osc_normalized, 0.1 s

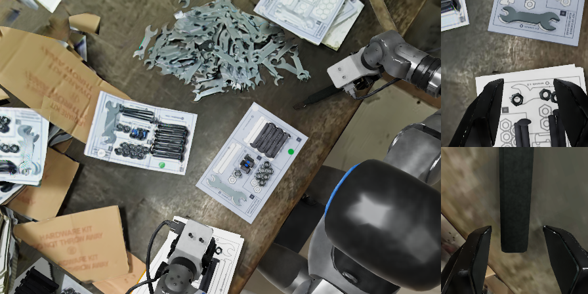R 118 -345 16, 5 8 -100, 86 -51 0, 44. L 209 152 101, 9 -58 -81, -99 -17 2, 44. Camera 184 118 968, 11 -16 -98, -83 -56 0

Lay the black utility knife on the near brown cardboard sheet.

[0.000, 0.000, 0.000, 0.000, 0.006, -0.001, 1.00, 0.000, 0.000, 0.000, 0.000, 0.000, 0.000, -0.07]
